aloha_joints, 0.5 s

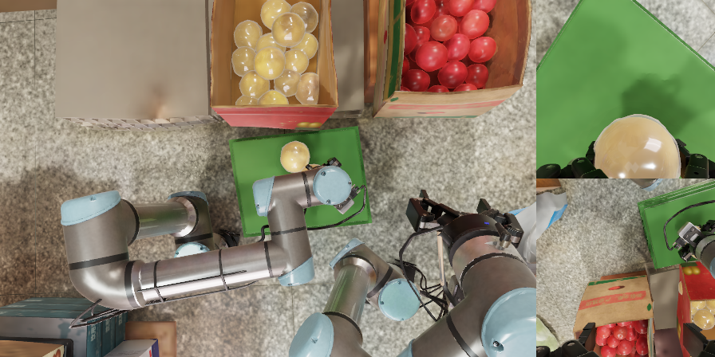R joints 59 -114 48 -49 -77 -28, 261 -226 514, 46 -1 -89, 0 100 -1, 88. L joints 20 -102 105 -88 -83 -124, 289 -6 87, 9 13 -99, -81 59 0, 73. Camera 212 4 1205, 5 10 -99, 16 -98 -9
[0.350, -1.777, 1.826, -1.534, -1.440, -2.162, 0.83, 1.027, -1.987, 0.844, -0.849, -1.343, -0.492, 1.00]

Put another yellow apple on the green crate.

[0.351, -1.772, 1.886, -1.600, -1.442, -2.161, 0.38, 1.027, -1.987, 0.844, -0.849, -1.343, -0.492, 1.00]
